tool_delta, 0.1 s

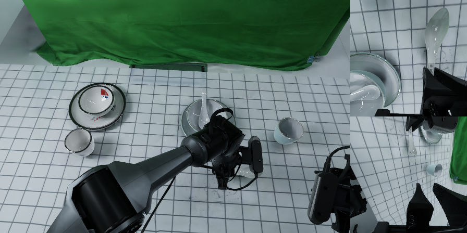R 317 509 121, -7 87 49, 20 -47 86, 34. L 135 632 188, 17 99 -2, -14 0 -99, 15. Camera 676, 0 87 49, 100 0 0

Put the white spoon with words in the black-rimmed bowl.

R500500500500500500501 L469488484505495503485
